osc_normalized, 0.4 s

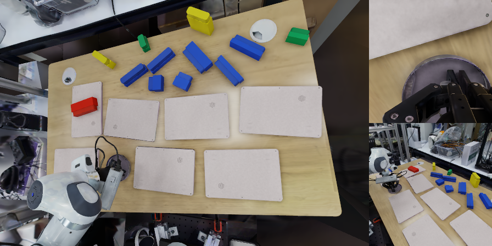R 298 271 16, 0 -3 -100, -95 30 0, 9. Camera 459 -199 700, 9 28 -95, 7 -96 -28

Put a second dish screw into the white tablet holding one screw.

[0.003, 0.002, -0.002, 0.000, 0.000, 0.000, 0.80]
